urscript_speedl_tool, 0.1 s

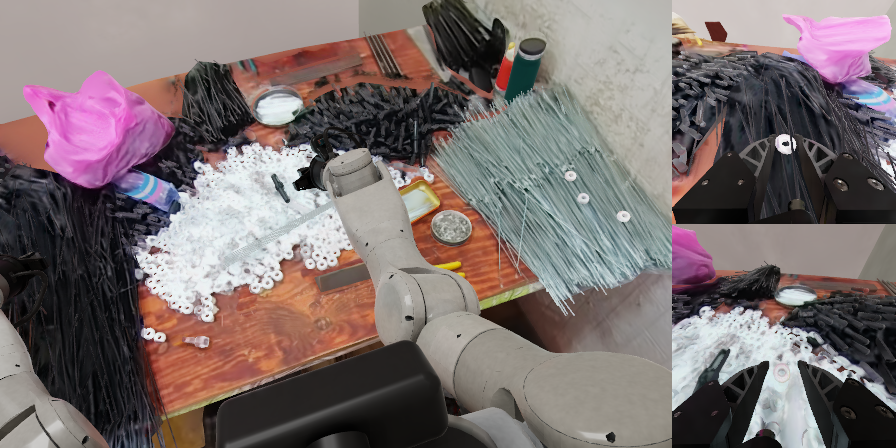R -91 841 711, -42 62 67, 85 0 53, 40. L -629 803 468, -13 65 74, 96 -12 27, 23. Camera 882, -4 83 56, 100 4 0

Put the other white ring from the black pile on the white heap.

speedl(in_tool([0.079, 0.018, -0.074, 0.01, -0.04, 0.02]), a=5) # right
rq_move(132) # right
speedl(in_tool([0.000, 0.000, 0.000, 0.00, 0.00, 0.00]), a=5) # left
rq_move(231) # left
